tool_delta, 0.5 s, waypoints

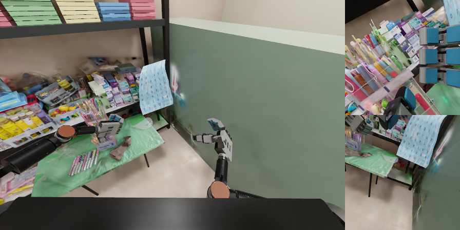R 169 536 404, -72 57 40, -67 -40 -63, 140, tips -102 -33 150, -162 -198 129, -134 -218 126, -104 -235 124. L -484 636 586, -65 -3 76, 76 11 64, 18, tips -99 71 132, -90 101 126, -63 114 123, -35 126 114. Base. Camera 856, 0 69 73, 100 -1 0

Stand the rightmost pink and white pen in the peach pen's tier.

R500500500500500500502t500500500i500500500m500501500r500500500 L560492444500500500502i500500500m500500500r500500500 B500500500
